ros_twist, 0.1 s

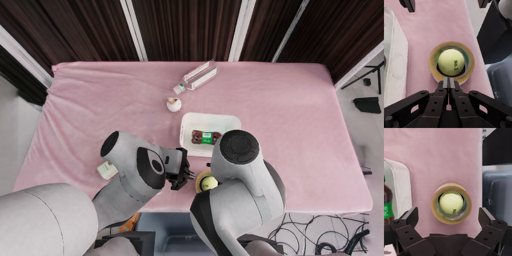R 264 -106 176, 1 -3 -100, -100 4 -1, 85. L 275 -2 128, -7 -57 -82, -99 13 -1, 1. Camera 143 -20 849, 40 2 -92, 2 -100 -1

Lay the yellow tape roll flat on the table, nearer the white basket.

right_twist: {linear: {x: 0.000, y: 0.000, z: -0.006}, angular: {x: 0.00, y: 0.00, z: 0.00}}
right_gripper: {position: 0.085}
left_twist: {linear: {x: -0.002, y: -0.001, z: -0.003}, angular: {x: 0.00, y: 0.00, z: 0.00}}
left_gripper: {position: 0.000}
